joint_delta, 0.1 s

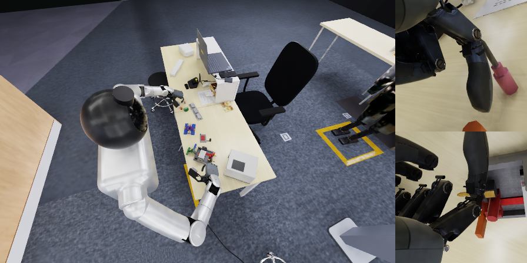R joints -42 -34 67 -82 30 26 -29, 322 -159 71, -31 13 -94, 40 92 0, 38, tips 22 90 51, 6 152 132, -22 87 78, -43 102 82, -63 120 75. L joints -15 48 -20 -51 -40 -8 -26, 367 567 30, 0 -1 -100, -100 3 0, 31, tips 20 -59 62, 15 -137 137, -18 -101 59, -38 -117 63, -56 -130 67. Camera 177 -462 1081, 19 52 -83, 94 -34 0

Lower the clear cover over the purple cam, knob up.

R500500500500500500500502t500500500i500500500l500500500 L493493495516495508492507t500500500i500501500
